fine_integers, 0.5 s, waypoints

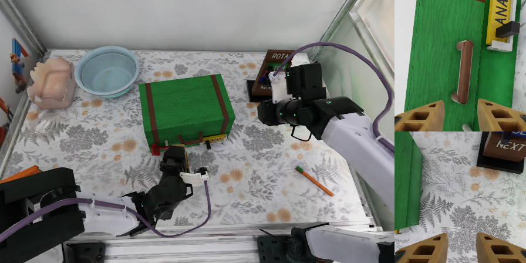R 353 -246 167, 57 9 -82, 17 -99 1, 24. L 259 0 103, 93 -29 -23, -28 -16 -95, 28. Camera -5 1 702, 48 -7 -88, -4 -100 6
35323,-24617,16707,-29412,-2550,-9364,2351,25915,-36,10310,-14194,15105,-14289,2825

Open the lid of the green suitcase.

35279,-24630,16676,-29291,-2639,-9244,2384,25743,-1059,10177,-12515,16070,-14139,2900
